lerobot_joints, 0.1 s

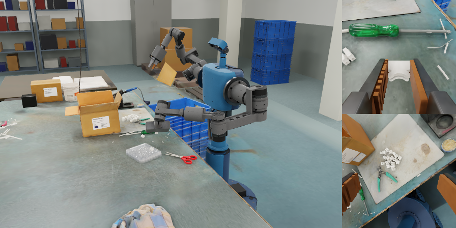R joints 63 7 -114 -73 -114 -103, 299 -497 348, 55 1 -83, -55 -74 -38, 68. L joints 6 85 -48 -137 63 74, 420 -12 57, -18 -79 -59, -98 22 1, 18. Camera 942 1678 811, -32 -88 -34, -94 34 0
{"right_j1.pos": 63.1, "right_j2.pos": 7.0, "right_j3.pos": -114.5, "right_j4.pos": -73.3, "right_j5.pos": -114.5, "right_j6.pos": -102.7, "right_grip.pos": 100, "left_j1.pos": 5.9, "left_j2.pos": 85.0, "left_j3.pos": -48.3, "left_j4.pos": -137.3, "left_j5.pos": 62.8, "left_j6.pos": 74.1, "left_grip.pos": 26}

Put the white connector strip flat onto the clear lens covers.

{"right_j1.pos": 63.1, "right_j2.pos": 7.0, "right_j3.pos": -114.5, "right_j4.pos": -73.3, "right_j5.pos": -114.5, "right_j6.pos": -102.7, "right_grip.pos": 100, "left_j1.pos": 4.9, "left_j2.pos": 84.7, "left_j3.pos": -48.7, "left_j4.pos": -137.8, "left_j5.pos": 63.3, "left_j6.pos": 73.9, "left_grip.pos": 0}
